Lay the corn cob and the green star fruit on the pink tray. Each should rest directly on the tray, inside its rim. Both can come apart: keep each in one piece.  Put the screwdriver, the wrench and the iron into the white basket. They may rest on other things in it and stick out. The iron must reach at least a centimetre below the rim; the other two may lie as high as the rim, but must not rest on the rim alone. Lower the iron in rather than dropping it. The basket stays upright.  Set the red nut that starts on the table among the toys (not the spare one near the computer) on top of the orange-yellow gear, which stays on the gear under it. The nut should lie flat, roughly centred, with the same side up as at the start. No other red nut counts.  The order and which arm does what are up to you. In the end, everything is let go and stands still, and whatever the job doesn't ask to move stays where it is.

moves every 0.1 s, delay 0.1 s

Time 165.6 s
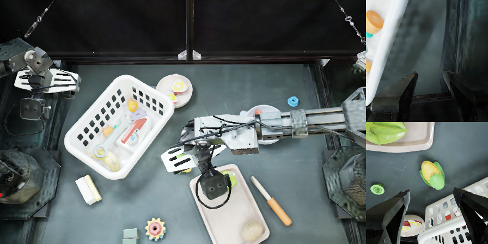C563 R500686315492599509412497453061 L416681360501600507400501508035

R488499513503479500500
R488503513504479501500
R487507514504480501500
R490511511503485501500
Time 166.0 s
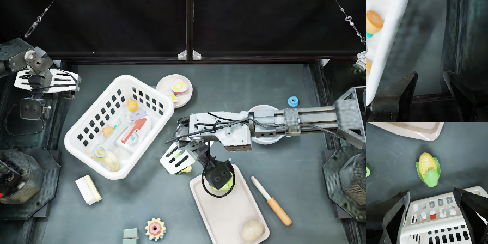C563 R497688318490599510429500430061 L416681360501600507400501508035

R493513509502491500500
R495512507501495500500
R497510507501496500500
R499508507501497500500
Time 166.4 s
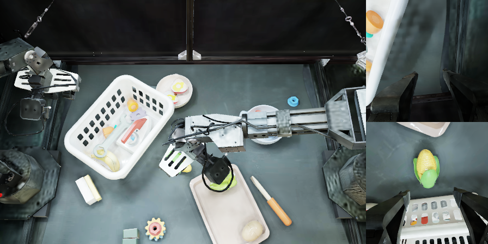C563 R494693319489599511436501423061 L416681360501600507400501508035

R500508507501497500500
R500509507501497500500
R500508506
R500508506501498500500
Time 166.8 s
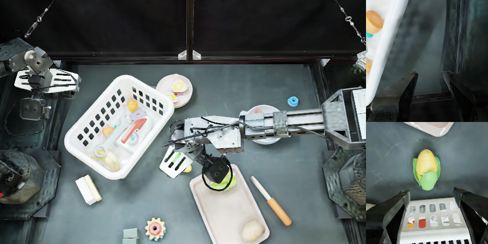C563 R494696320488599511439502421061 L416681360501600507400501508035

R501504506
R501502505
R501500505
R501500505
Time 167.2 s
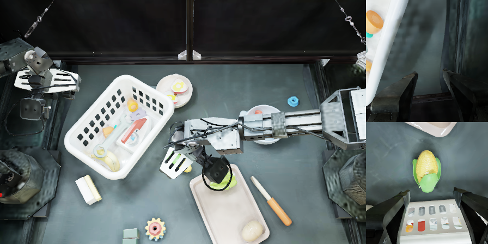C563 R494697320488599512440502420061 L416681360501600507400501508035

R501499505
R501499505
R501499504
R501500503
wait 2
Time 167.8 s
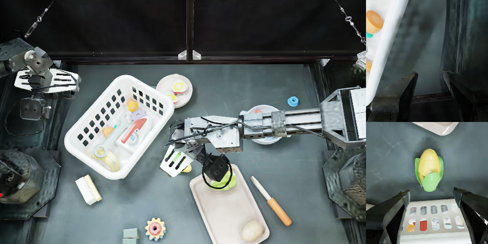C563 R494697321488599512439502420061 L416681360501600507400501508035

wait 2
R497508503500504500500
R492515505500508500500
R493521505500506500500
R494519504
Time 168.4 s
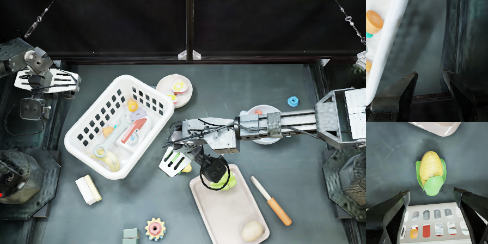C563 R493702322490599512435503424061 L416681360501600507400501508035

R495516503
R498511502
R499511501
R499510501
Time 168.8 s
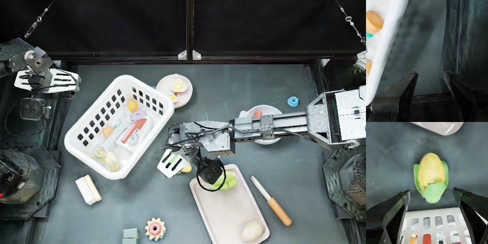C563 R492706323489599513435502424061 L416681360501600507400501508035

R499510501
R498509501
R499510500
R498509500
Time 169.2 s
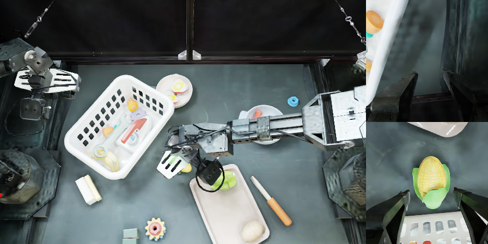C563 R492709323489599513435502424061 L416681360501600507400501508035

R498508501
R499506500
R500503500
hold
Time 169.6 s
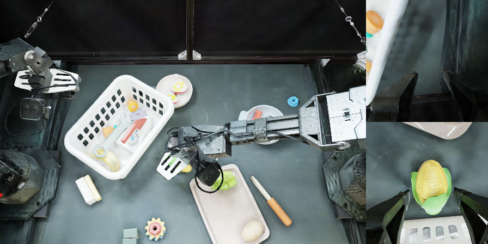C563 R491711324489599513435502424061 L416681360501600507400501508035

hold
hold
R499500500499501500494
R500500500499501500494
R499500500500501500487
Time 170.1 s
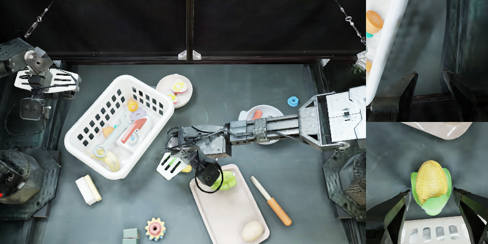C563 R491712324489599512435502424056 L416681360501600507400501508035

R499499500500501500487
R499499499500500500487
R499499499500500500487
R499499500500500500487
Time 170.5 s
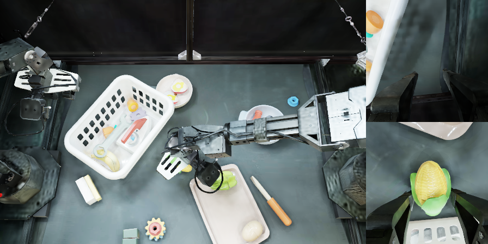C563 R492712324489599512434502425047 L416681360501600507400501508035

R498499500500500500494
R498499500500500501494
R499489499500500501494
R500479498500500500504
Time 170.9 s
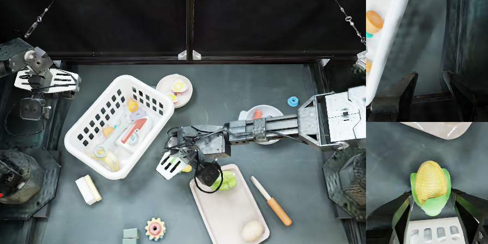C563 R492712324490599512434503425048 L416681360501600507400501508035

R507461487500506500500
R512446475500510502500
R516450466500512502500
R521462463500512501500
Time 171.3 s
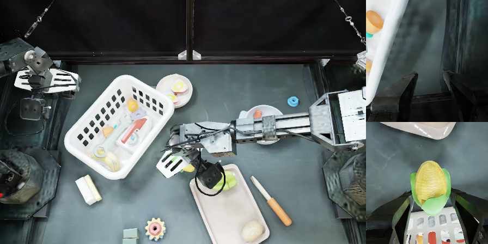C563 R495699318491599513425502434048 L416681360501600507400501508035

R524472465500512500500
R517481478500507500500
R519484478500508500500
R523484476500512500500
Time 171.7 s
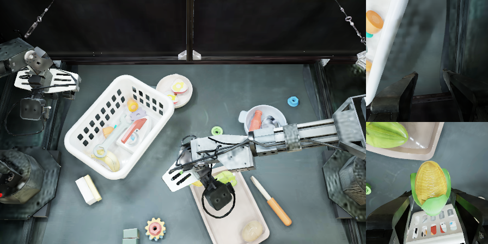C563 R501693309494599514417503444048 L416681360501600507400501508035

R526482471500512500500
R528484467500512500500
R532488468501514500500
R529491474501513500500
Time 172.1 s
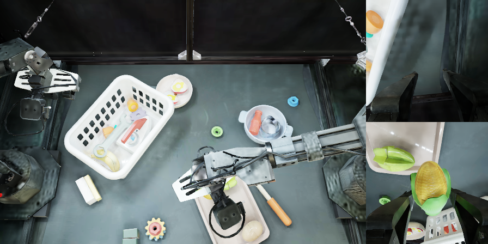C563 R510688300496599515408503461048 L416681360501600507400501508035

R530498475500512500500
R532505475500513500500
R529507478501512500500
R524517482501509500500
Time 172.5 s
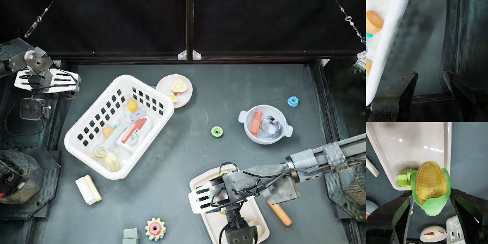C563 R520689292499599516402503478048 L416681360501600507400501508035

R520527486500507500500
R518531489500506500500
R513522492500504500500
R509522494
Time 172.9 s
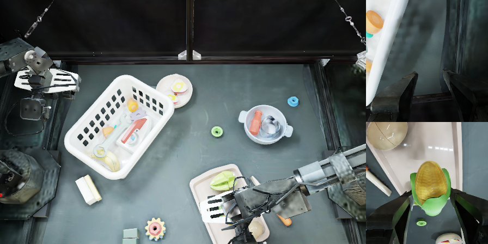C563 R525697288499599516401501487048 L416681360501600507400501508035

R507524497
R506525497
R505521497
R505518497
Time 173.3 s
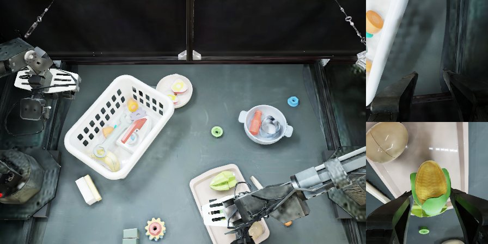C563 R525703288499599516401501488048 L416681360501600507400501508035

R506516498501500498500
R506515498
R506514497
R506514497
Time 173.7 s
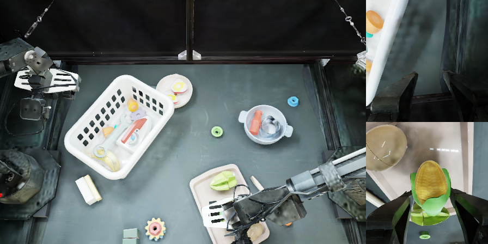C563 R526707288500599517401502488048 L416681360501600507400501508035

R506513498
R506511498
R505507498
R506506498
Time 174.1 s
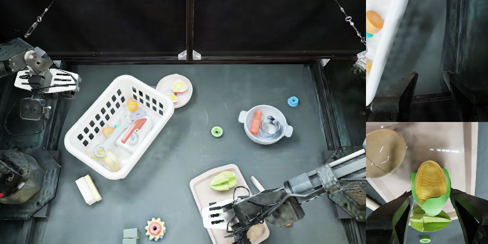C563 R526709287500599517401502488048 L416681360501600507400501508035

R505505498
R505505498
R505505498
R505504498
R503502499
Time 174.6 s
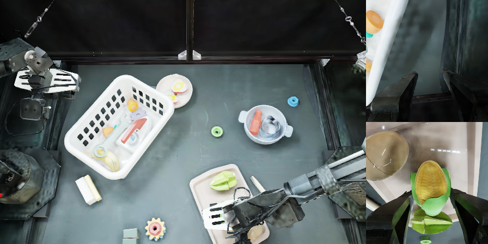C563 R527710287501599517401503488048 L416681360501600507400501508035

hold
hold
hold
R500499500500501501515
R500499500500501501515
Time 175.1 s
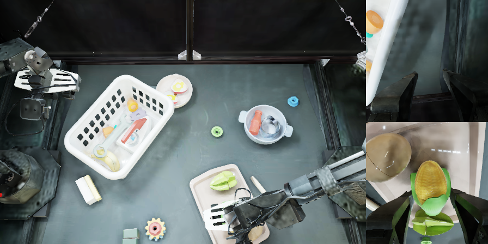C563 R527710287501599517401503488052 L416681360501600507400501508035

R500499500500500500510
R499498500
R500489500
R499479500
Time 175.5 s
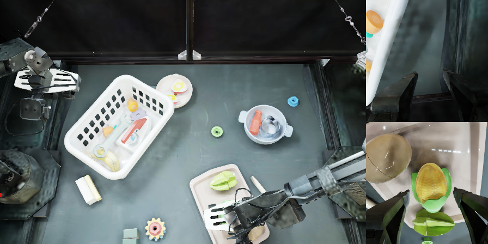C563 R528710287502598517401504489061 L416681360501600507400501508035

R502459500498497500500
R505445500497496499500
R514446501495492496500
R523453502493489494500
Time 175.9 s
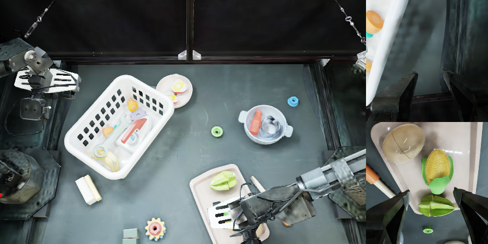C563 R532696287505599515402508482061 L416681360501600507400501508035

R529466504491488492500
R532478505491488491500
R534491506491487491500
R535496505490487491500
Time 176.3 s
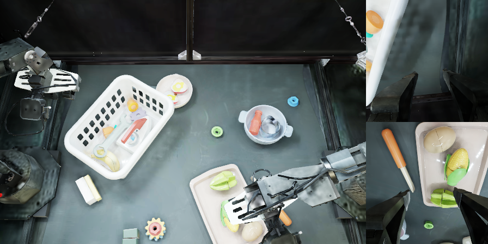C563 R543687287513599507408515463061 L416681360501600507400501508035

R534504506490488491500
R531509505490489492500
R523509504493493494500
R514512503496496497500
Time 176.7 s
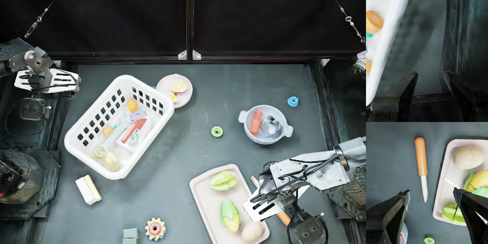C563 R554689289522597499417519448061 L416681360501600507400501508035

R509515502497498498500
R506515502498499498500
R505514502498499498500
R505513502
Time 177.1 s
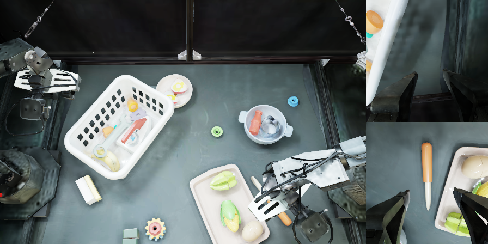C563 R556693289523597497418518445061 L416681360501600507400501508035

R505512502
R504511502499500498500
R504511502
R504511502499499498500
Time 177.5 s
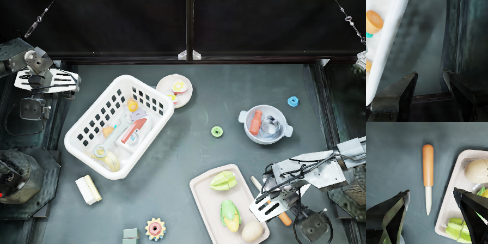C563 R557696289524597496419517444061 L416681360501600507400501508035

R503508502
R502505502
R502504502
R502503502
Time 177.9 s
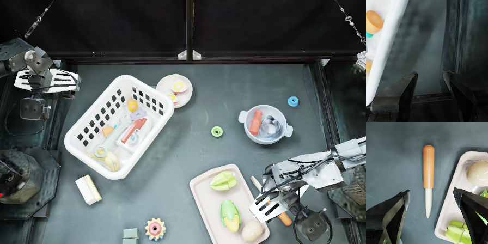C563 R557698289524597496420517443061 L416681360501600507400501508035

R502503502
R502502502
hold
hold
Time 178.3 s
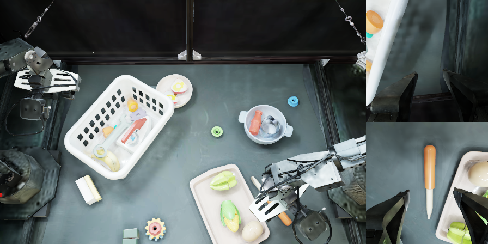C563 R557698289525597496420518443061 L416681360501600507400501508035

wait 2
R504502497500500499494
R508505494500500499494
R508509493500500500487
R507511493500500500487
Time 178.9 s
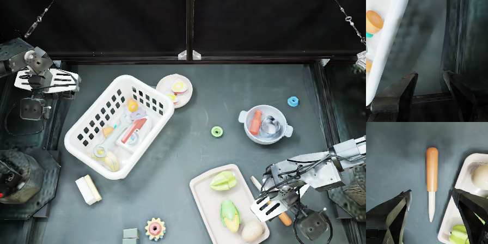C563 R559700289526596495420519444052 L416681360501600507400501508035

R506515495500500500487
R505518496500500500492
R504517496
R503511497
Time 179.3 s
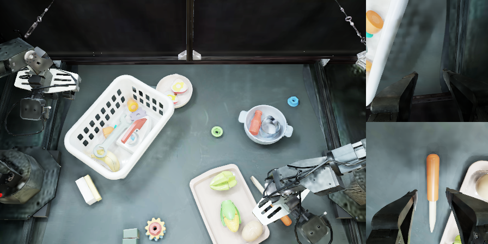C563 R561706288526597495419519444038 L416681360501600507400501508035

R503509497
R502509497
R502509497
R502509497
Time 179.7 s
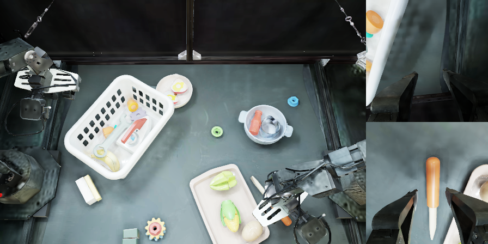C563 R561709288526597495419519444038 L416681360501600507400501508035

R502509497
R501508498
R501506498
R501503498
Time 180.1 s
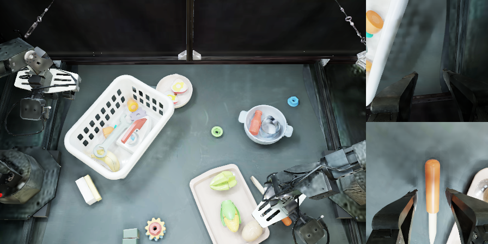C563 R562711287526597495419519445038 L416681360501600507400501508035

R501501498
R501501498
R501501498
R501500498
R500500498
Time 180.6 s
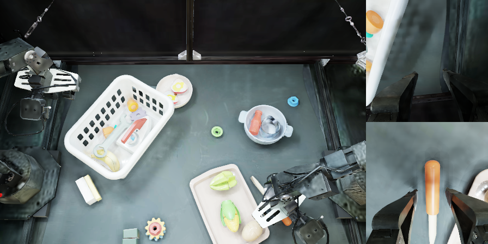C563 R562712287526597495419519444038 L416681360501600507400501508035

hold
hold
hold
hold
R500500500500500500470
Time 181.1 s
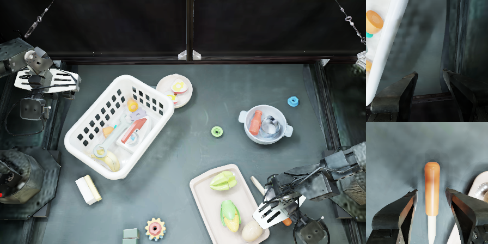C563 R562712287526597495419519444038 L416681360501600507400501508035

R500500500500500500470
R500500500500500500483
R500500500500500500491
R500500500500500500491
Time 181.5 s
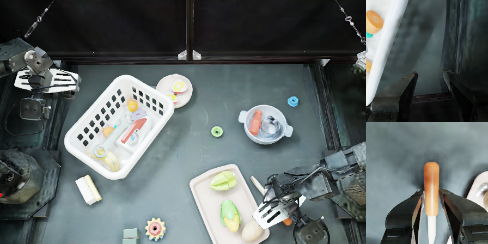C563 R562712287526597495419519444019 L416681360501600507400501508035

R500500500500500500491
R500491500
R499482500
R489462504501506503490
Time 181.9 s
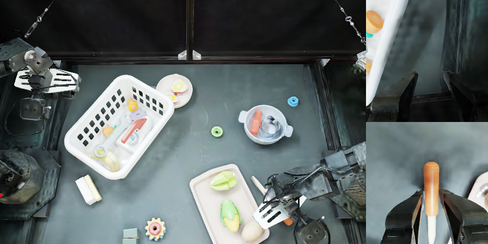C563 R563710287527596495420520443019 L416681360501600507400501508035

R477447507502511506490
R467449511503517508490
R462457515504520509490
R459466516504521509490
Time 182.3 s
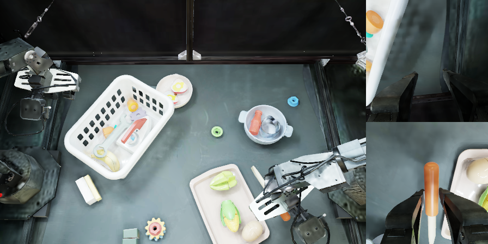C563 R554695289520598495411516458019 L416681360501600507400501508035

R459471516503521509490
R471480511502515507490
R471484512501515507490
R465484513501518508490
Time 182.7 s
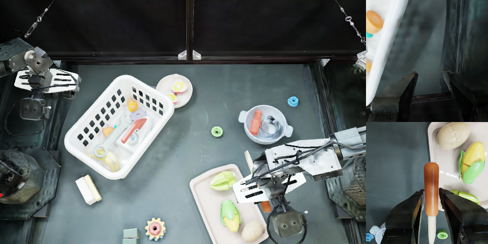C563 R544688293512599495403510477019 L416681360501600507400501508035

R460484516501522509490
R458484518501523509490
R457483517500522510490
R457483517500522510490
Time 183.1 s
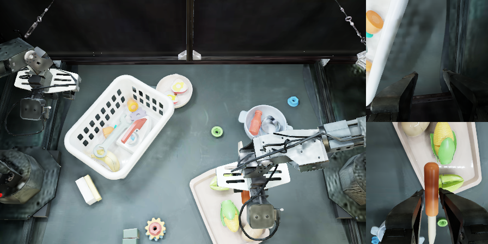C563 R531684298502600494400502504019 L416681360501600507400501508035

R457483517499522510490
R457483517498522510490
R457482518498523511490
R458482517497523511490
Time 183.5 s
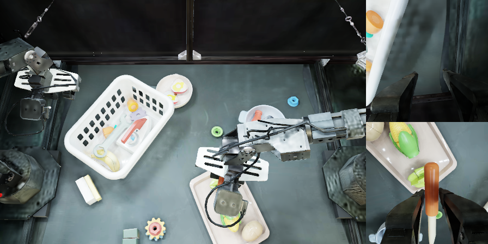C563 R518681303491599494405493530019 L416681360501600507400501508035

R457481517497522511490
R457480518496522511490
R457480518495522511490
R457480518495522511490
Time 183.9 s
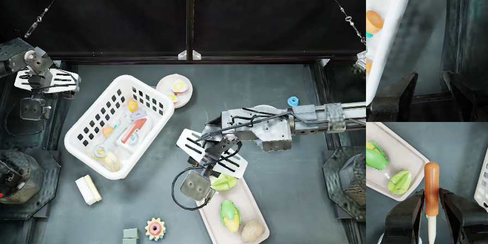C563 R504677307480598493417486553019 L416681360501600507400501508035

R457479519494522511490
R457478518494522511490
R458477519493522511490
R458477519493521511490
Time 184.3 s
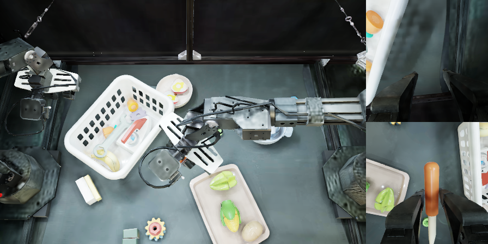C563 R490673312469595493435484574019 L416681360501600507400501508035

R457476519492521512490
R457475519492521512490
R458475519492521512490
R459474519491520512490
